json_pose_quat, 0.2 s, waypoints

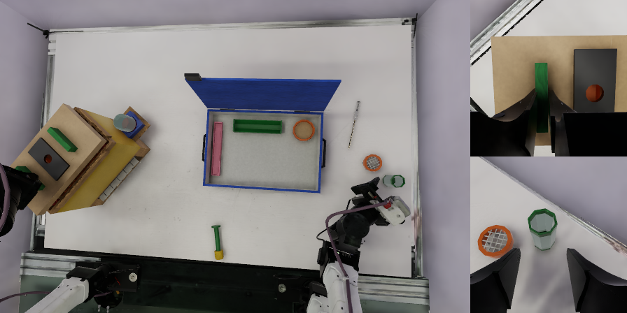R 291 -474 57, 62 -74 -28, -77 -64 0, 57. L 295 357 282, 45 54 -71, 77 -64 0, 12. Camera 327 -194 896, 5 13 -99, 4 -99 -13
{"right": {"position": [0.291, -0.474, 0.057], "rotation": [0.253, 0.724, -0.338, 0.545], "gripper": 0.057}, "left": {"position": [0.295, 0.357, 0.282], "rotation": [0.164, -0.837, -0.391, -0.345], "gripper": 0.012}}

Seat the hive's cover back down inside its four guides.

{"right": {"rotation": [0.254, 0.723, -0.339, 0.546], "gripper": 0.056}, "left": {"position": [0.295, 0.355, 0.280], "rotation": [0.160, -0.840, -0.391, -0.341], "gripper": 0.000}}
